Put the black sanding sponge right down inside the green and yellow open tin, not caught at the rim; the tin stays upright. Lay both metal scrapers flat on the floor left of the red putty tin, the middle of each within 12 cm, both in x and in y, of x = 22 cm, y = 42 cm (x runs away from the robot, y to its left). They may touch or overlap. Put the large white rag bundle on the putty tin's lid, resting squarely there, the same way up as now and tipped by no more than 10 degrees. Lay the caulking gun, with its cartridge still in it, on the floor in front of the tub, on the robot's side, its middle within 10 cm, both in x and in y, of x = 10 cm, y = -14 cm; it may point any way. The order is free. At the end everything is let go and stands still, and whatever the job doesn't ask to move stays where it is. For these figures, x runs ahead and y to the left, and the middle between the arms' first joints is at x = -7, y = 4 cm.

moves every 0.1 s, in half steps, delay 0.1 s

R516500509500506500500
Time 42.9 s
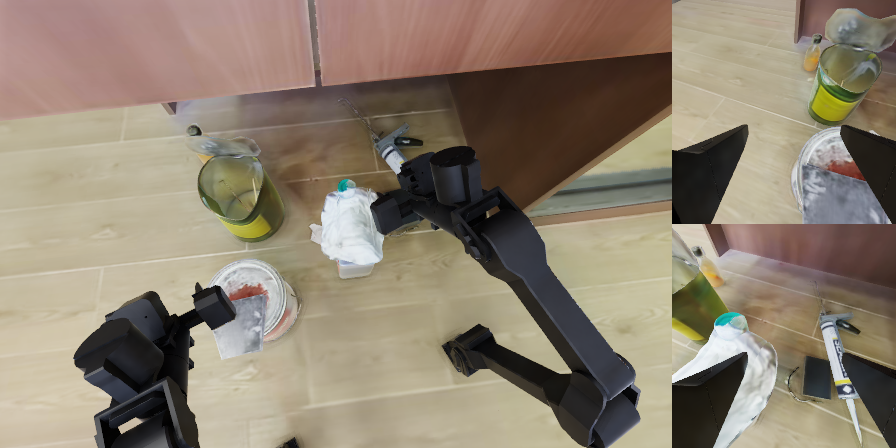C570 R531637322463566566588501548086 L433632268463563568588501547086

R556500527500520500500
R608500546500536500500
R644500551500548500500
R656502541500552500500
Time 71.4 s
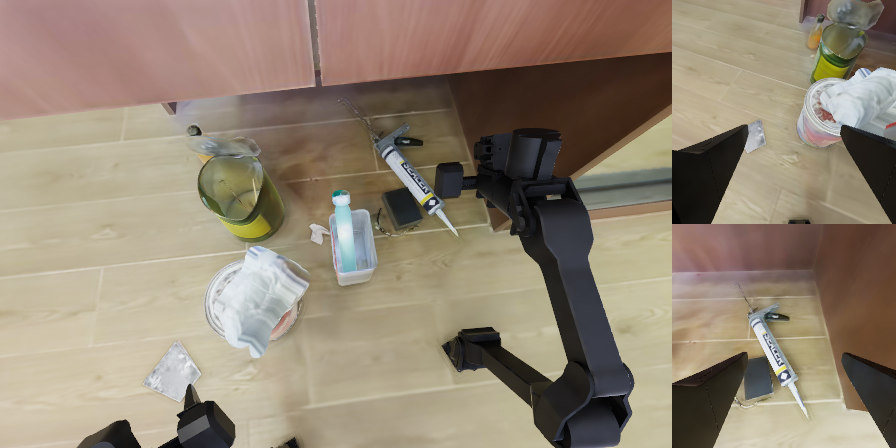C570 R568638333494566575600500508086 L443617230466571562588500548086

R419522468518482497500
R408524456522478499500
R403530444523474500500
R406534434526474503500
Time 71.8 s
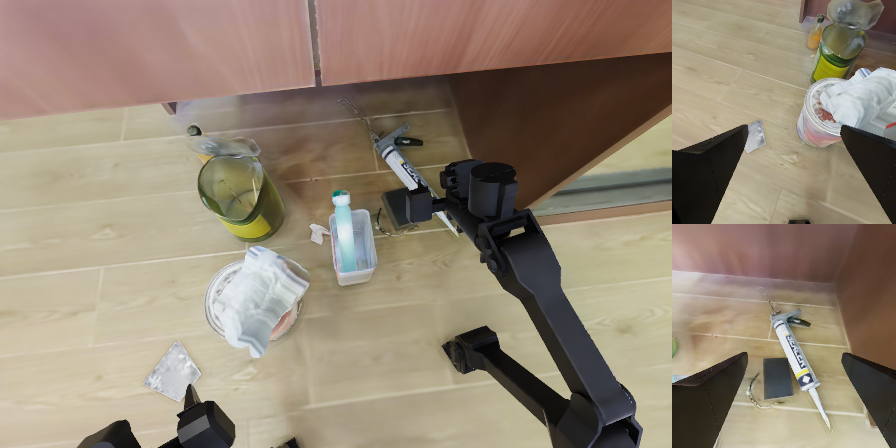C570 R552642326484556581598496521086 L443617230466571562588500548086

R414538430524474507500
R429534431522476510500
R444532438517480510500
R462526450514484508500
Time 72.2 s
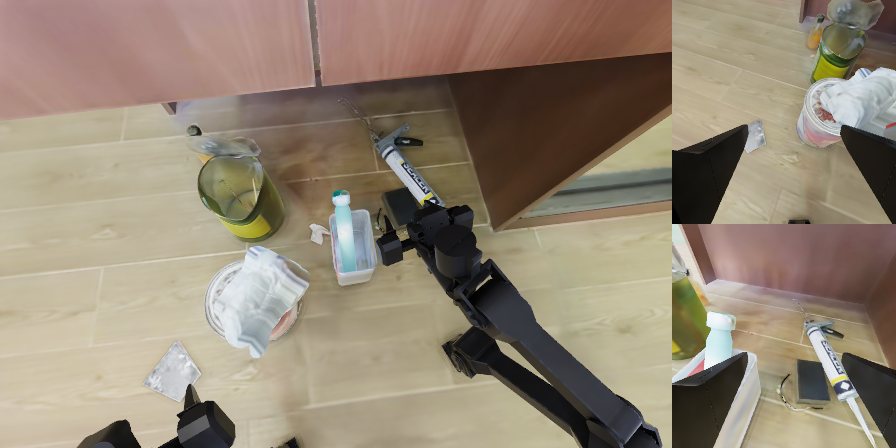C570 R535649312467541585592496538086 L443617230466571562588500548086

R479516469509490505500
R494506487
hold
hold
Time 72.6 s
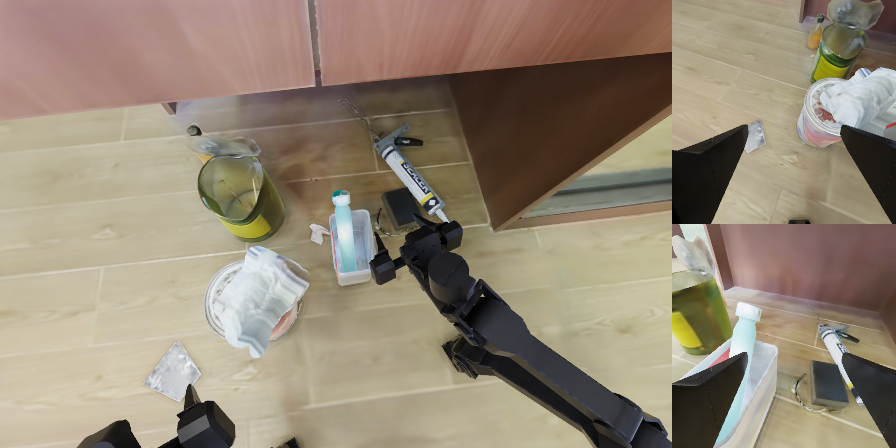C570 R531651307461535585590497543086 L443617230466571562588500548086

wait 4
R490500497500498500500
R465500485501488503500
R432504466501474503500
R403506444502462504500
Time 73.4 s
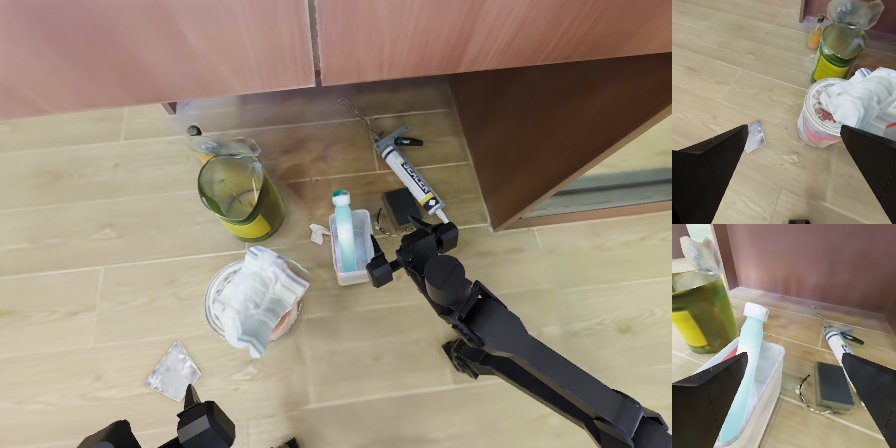C570 R525652304454534582587497550086 L443617230466571562588500548086

R385508420502454504500
R380506399503448506500
R386510381504446505500
R399510370501448505500
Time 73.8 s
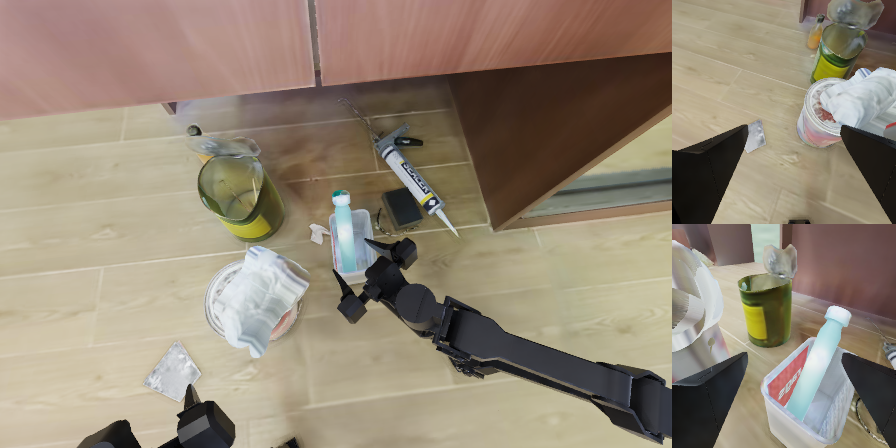C570 R502653285427531562564499576086 L443617230466571562588500548086

R417510367501450505500
R440508380501458505500
R459508403501468503500
R478506441499480502500
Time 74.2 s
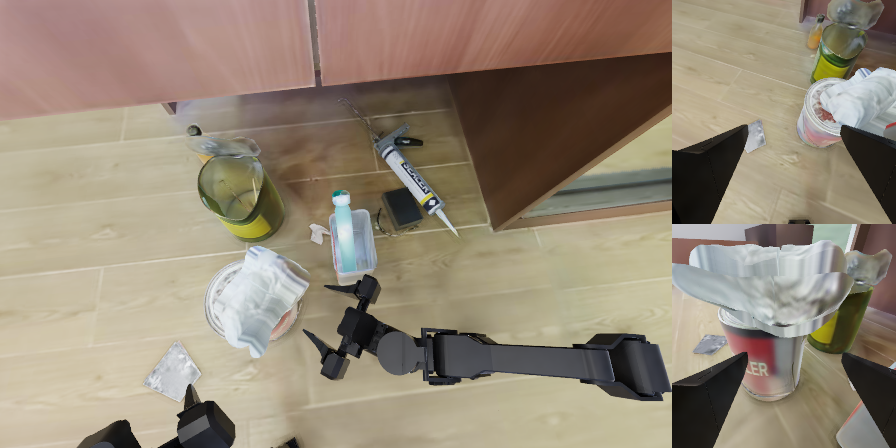C570 R490655263412528539541500591086 L443617230466571562588500548086

R492502477500492500500
R499502495
hold
hold
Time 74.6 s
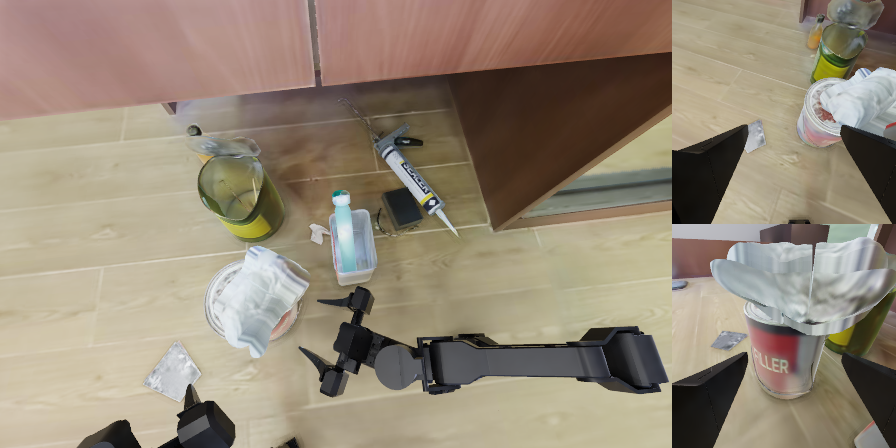C570 R488655258410528534535500594086 L443617230466571562588500548086

hold
R493502505500500500460
R486504508499500502460
R485508510500500500472
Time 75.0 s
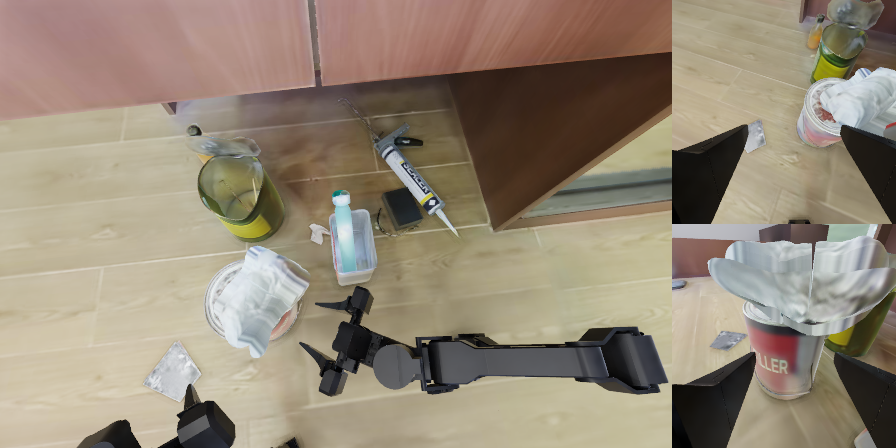C570 R487656258410528535536500593061 L443617230466571562588500548086

R487506506500500500494
R489506507500500500509
R490506506
R494504503
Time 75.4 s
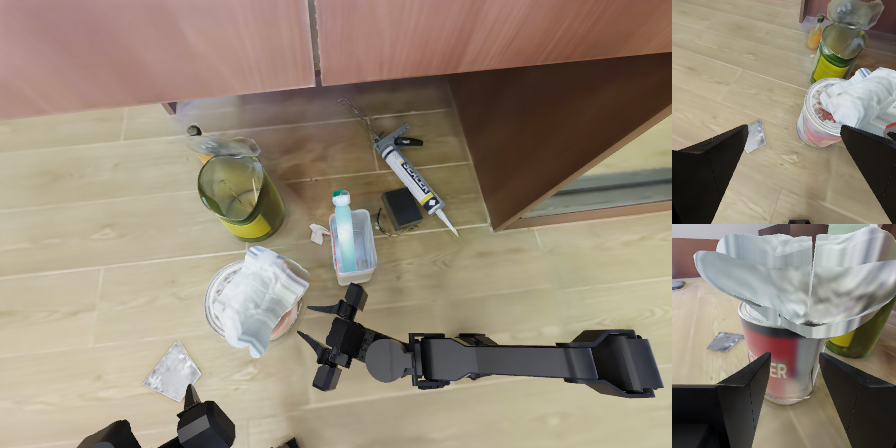C570 R485657260410527535536500593044 L443617230466571562588500548086

R494502503
R493500505
R491502504
R491500504
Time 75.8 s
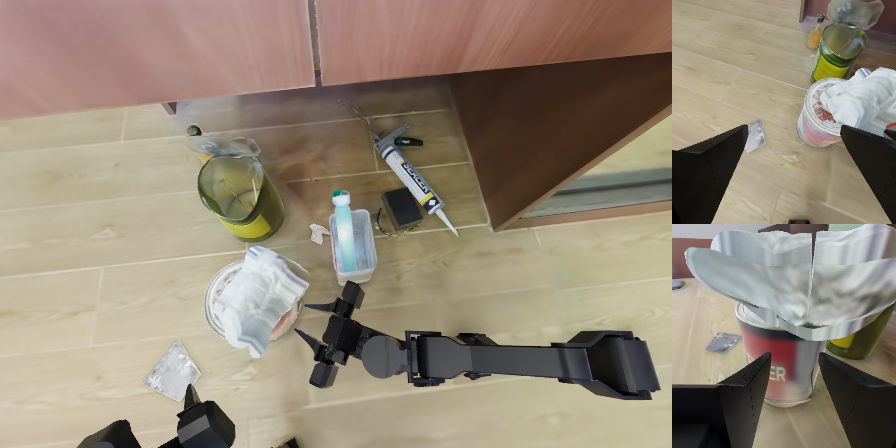C570 R484657261410527535536500593044 L443617230466571562588500548086

R493502505
R494500503
R494500503
R493500505
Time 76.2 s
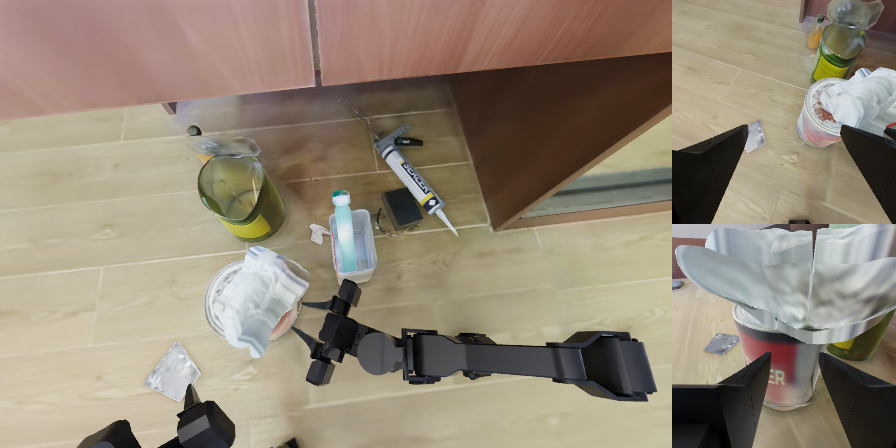C570 R482657262410528535536500593044 L443617230466571562588500548086

R493500505
R491498504
R491498504
R494500503
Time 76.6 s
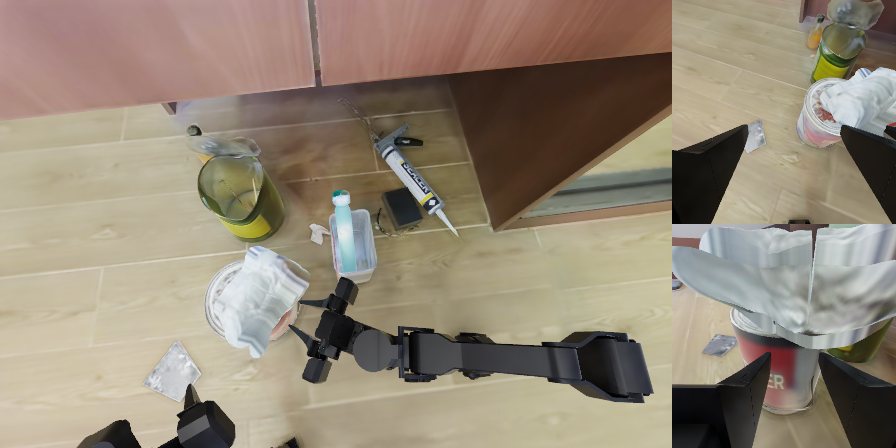C570 R480657263410528534536500593044 L443617230466571562588500548086

R496500502
hold
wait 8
R500488500
R500474500
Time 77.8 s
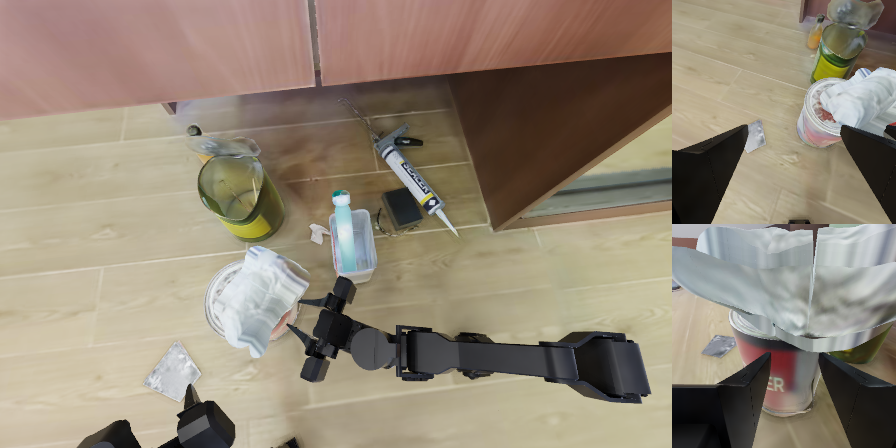C570 R480657263410528534536500593044 L443617230466571562588500548086

R500464500
R500464500
R498466499
R498466499
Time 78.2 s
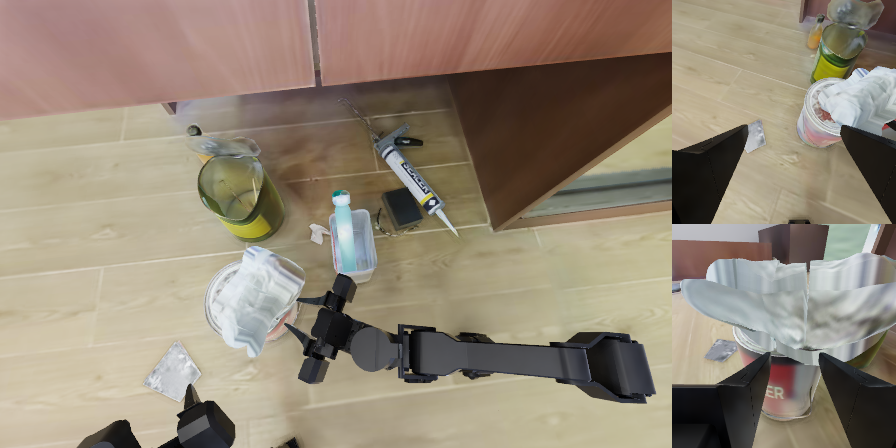C570 R480651263410528534536500593044 L443617230466571562588500548086

R500480500
R502492501
hold
hold
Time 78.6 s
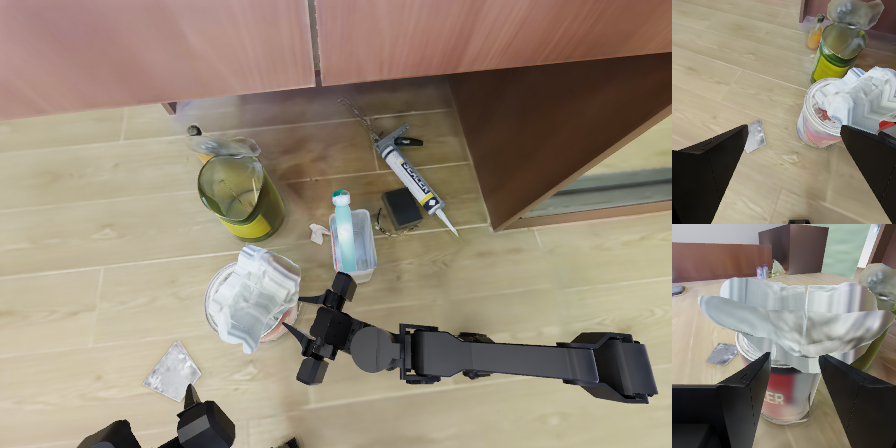C570 R479647263410528534536500593044 L443617230466571562588500548086

hold
R500484500
R500470500
R496464502
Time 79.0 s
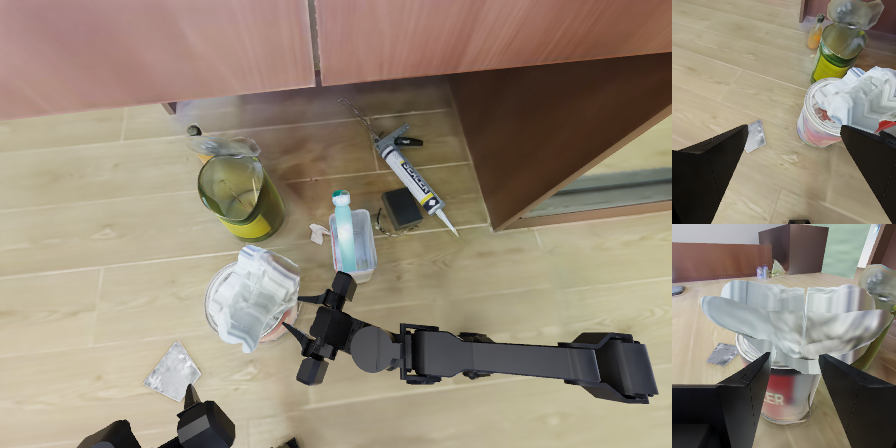C570 R479646263410528534536500593044 L443617230466571562588500548086

R494466503
R493480505
R493494505
R493498505
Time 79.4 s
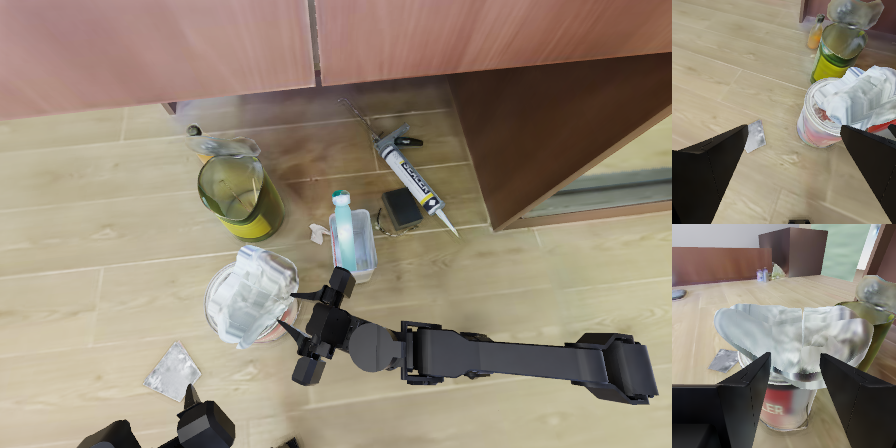C570 R478641264410528534536500593044 L443617230466571562588500548086

R491498504
R491498504
R494500503
R494500503
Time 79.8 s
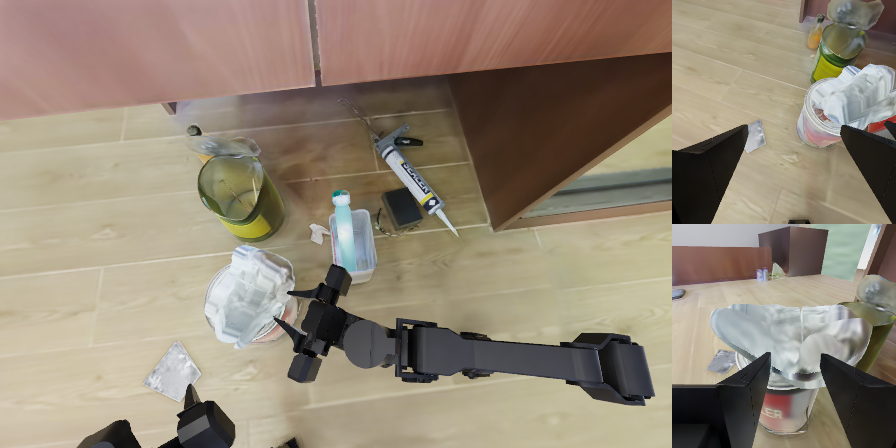C570 R477640265410528534536500593044 L443617230466571562588500548086

R493498505
R492500507
R493500505
R491500504
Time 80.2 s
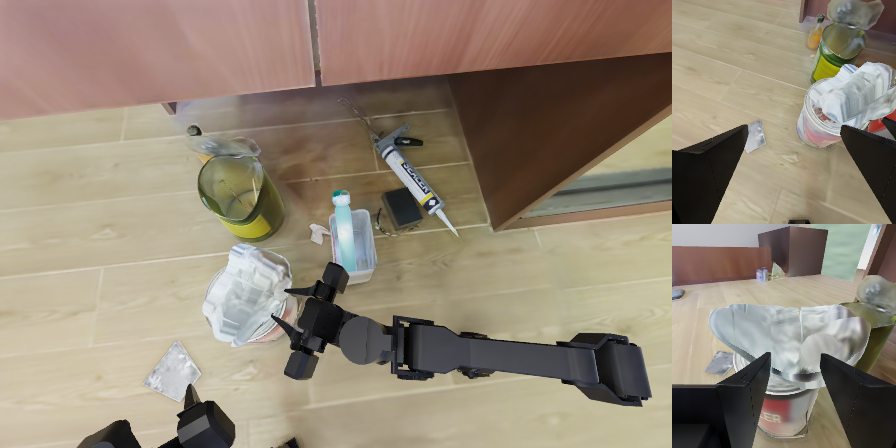C570 R475640266410528534536500593044 L443617230466571562588500548086

R494498503
R496500502
R500500500
hold
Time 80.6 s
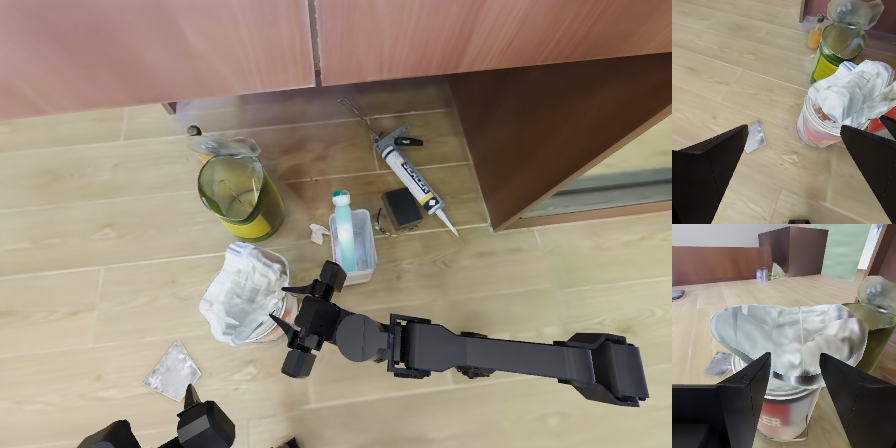C570 R475640266410528534536500593044 L443617230466571562588500548086

hold
hold
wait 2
R507498495
R515494490
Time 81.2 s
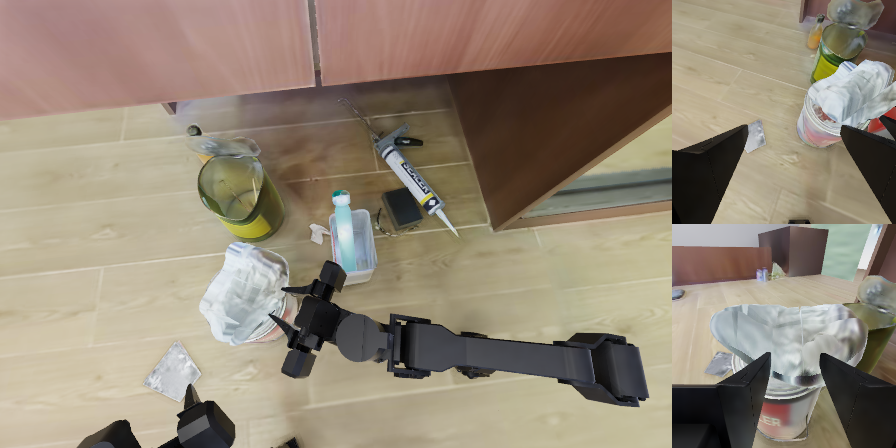C570 R475640266410528534536500593044 L443617230466571562588500548086

R512482491
R509474492
R499458495
R493452496
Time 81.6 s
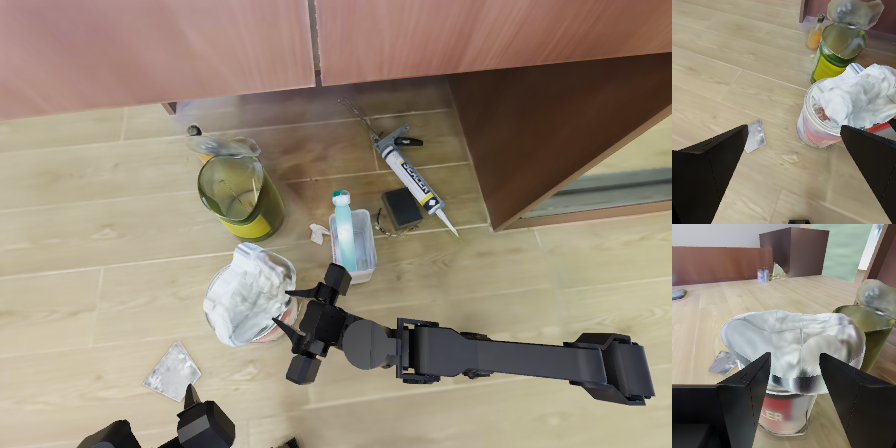C570 R477637264410528534535500594044 L443617230466571562588500548086

R482456503
R473468507
R478484506
R494494503
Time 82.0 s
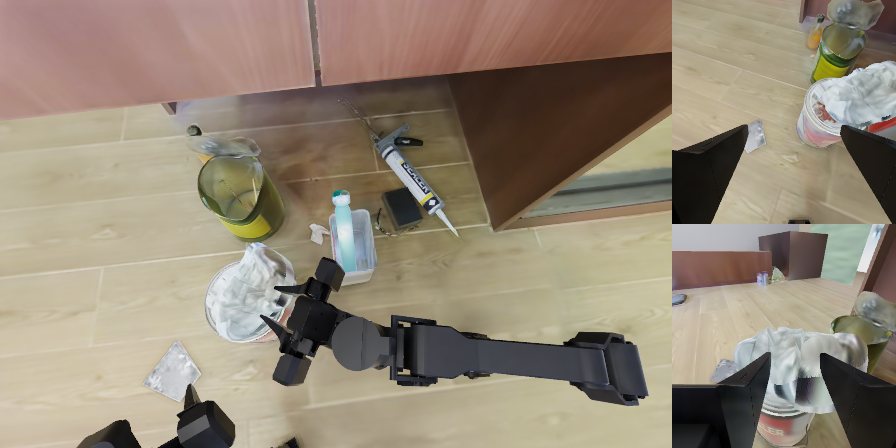C570 R473629265410528535536500593044 L443617230466571562588500548086

hold
hold
hold
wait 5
R500512500
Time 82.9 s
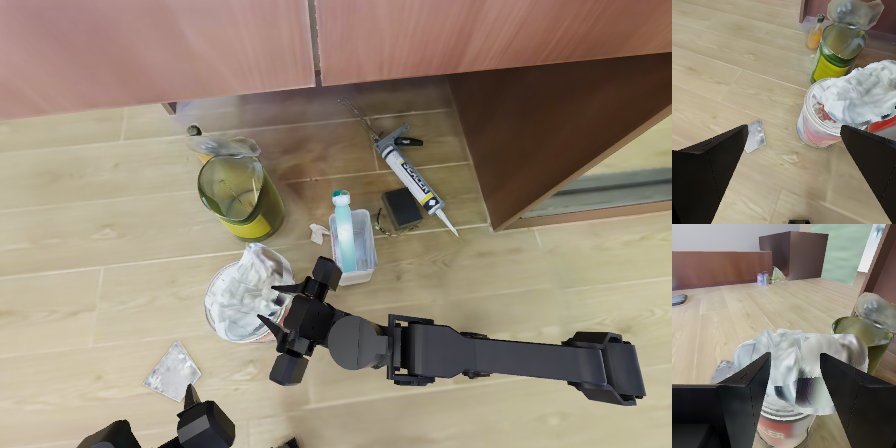C570 R472629265410528534536500593044 L443617230466571562588500548086

R503522499
R503518499
R504518500
R503524499
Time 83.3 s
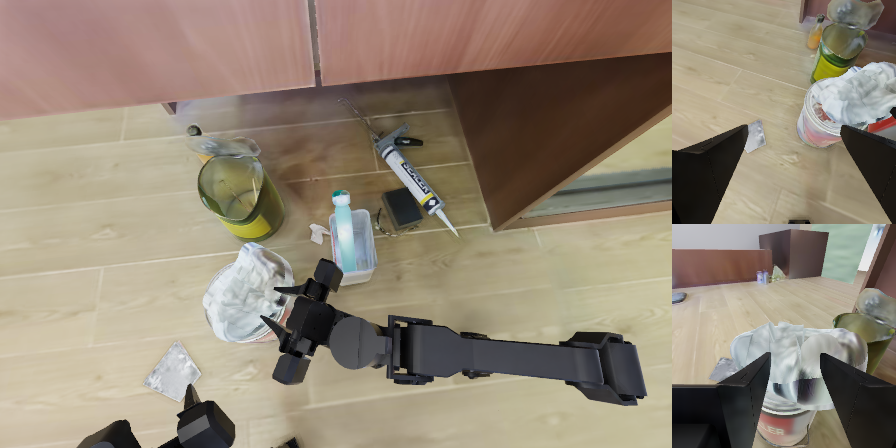C570 R473633265410528534536500593044 L443617230466571562588500548086

R503518499
R503518499
R506524497
R504516498
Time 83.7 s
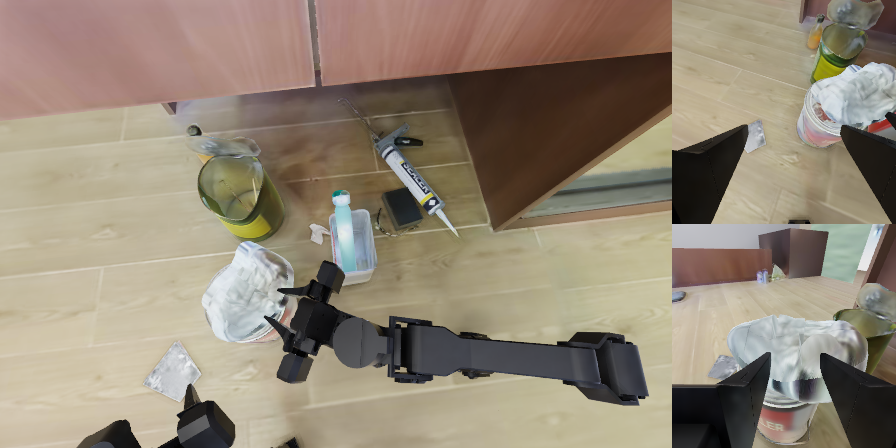C570 R474637265410528534536500593044 L443617230466571562588500548086

R508516498
R512518495
R509516496
R512512495
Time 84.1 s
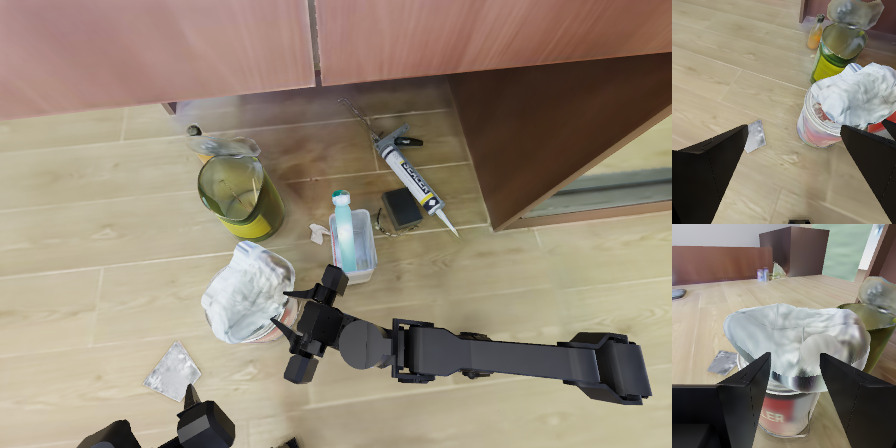C570 R476640264410528534535500594044 L443617230466571562588500548086

R516514493
R512512495
R513506494
R517500491
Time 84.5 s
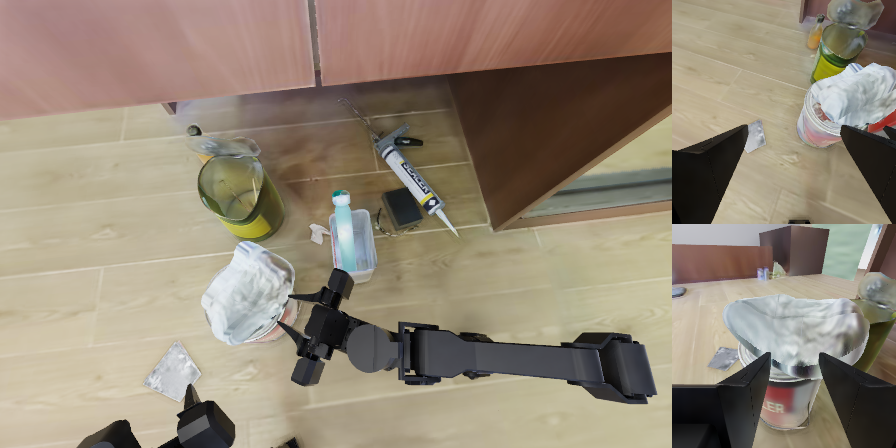C570 R478642263410528534535500594044 L443617230466571562588500548086

R517500491
R516502493
R515502495
R513502494
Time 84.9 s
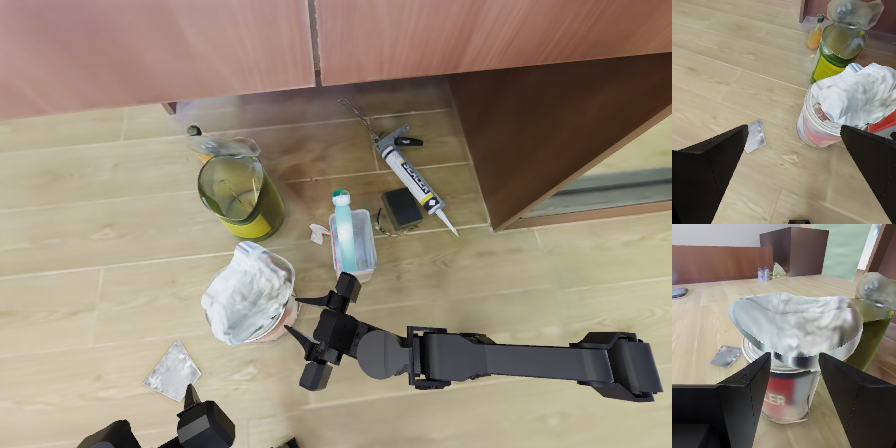C570 R482642261410527534535500594044 L443617230466571562588500548086

R510500494
R509502496
R509502496
R507500495
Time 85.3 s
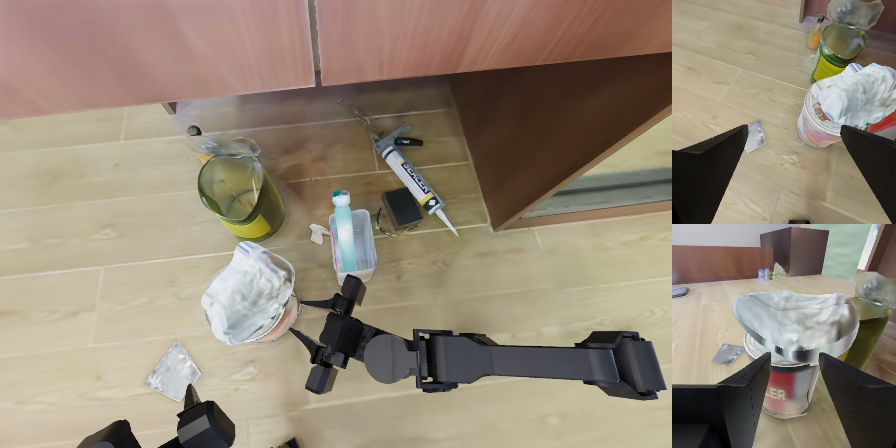C570 R484642261410527534535500594044 L443617230466571562588500548086

R507500495
R509500496
R509502496
R507500495
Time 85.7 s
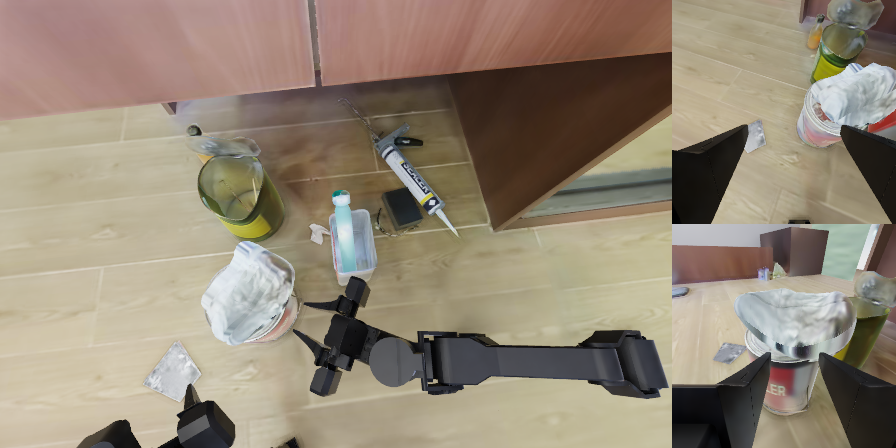C570 R486642260410527534535500594044 L443617230466571562588500548086

R507502495
R507502495
R509500496
R508500498
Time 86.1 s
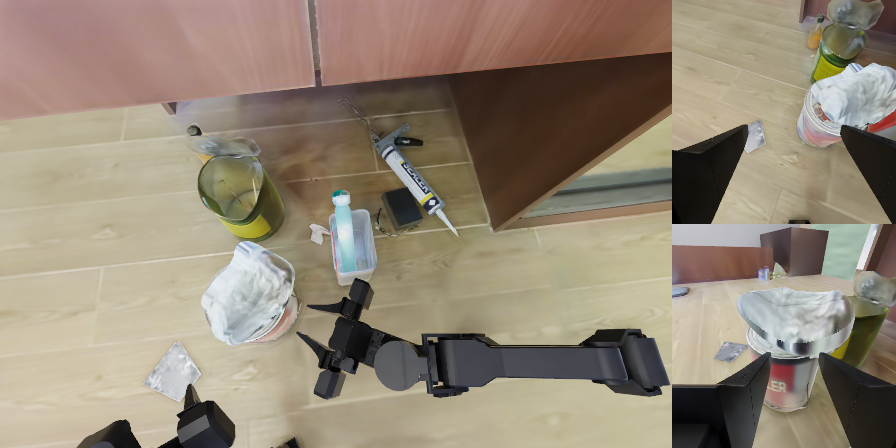C570 R487642259410527534535499594044 L443617230466571562588500548086

R506500497
hold
hold
hold
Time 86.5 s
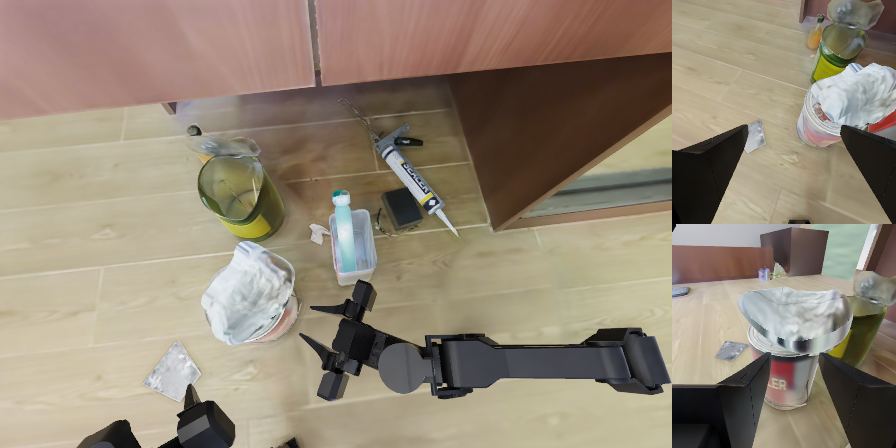C570 R488642258410527534535499594044 L443617230466571562588500548086

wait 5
R489498503
R465494508
R438492515
R424490521
